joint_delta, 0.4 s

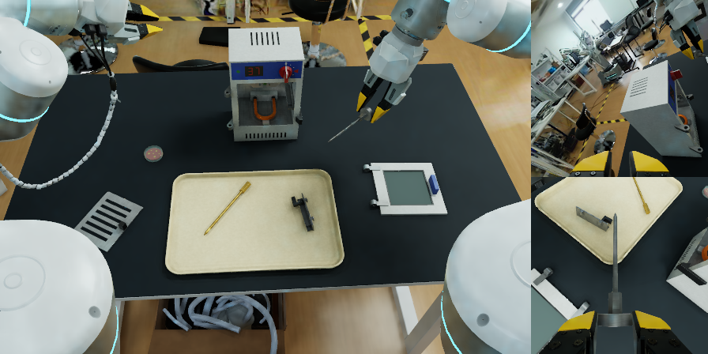R joints -106 61 -18 87 -48 19 -27, 808 -236 155, -18 36 -91, 77 64 10, 32. L joints 100 75 17 115 33 78 12, 871 214 347, 60 -63 -49, -77 -28 -57, 15. Camera 76 26 857, 62 -3 -79, -4 -100 1

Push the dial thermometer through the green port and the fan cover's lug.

R500481486479528541542468
